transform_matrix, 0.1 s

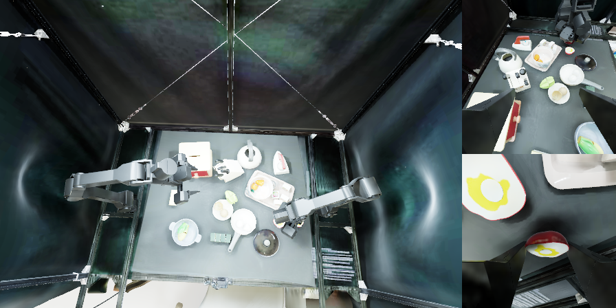R -62 -333 29, -10 -20 -98, 82 -57 3, 49. L 52 115 285, 12 -73 -67, -99 -15 -2, 86. Camera -226 -29 1226, 39 1 -92, 2 -100 0
right matrix: 0.562 0.821 -0.102 -0.062 0.798 -0.570 -0.197 -0.333 -0.220 0.029 -0.975 0.029; gripper: 0.049
left matrix: 0.082 -0.989 0.122 0.052 -0.667 -0.145 -0.731 0.115 0.741 -0.021 -0.672 0.285; gripper: 0.086

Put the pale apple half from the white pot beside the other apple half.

right matrix: 0.562 0.821 -0.102 -0.062 0.797 -0.570 -0.197 -0.333 -0.220 0.029 -0.975 0.029; gripper: 0.005
left matrix: 0.082 -0.989 0.122 0.052 -0.667 -0.146 -0.731 0.115 0.741 -0.021 -0.671 0.285
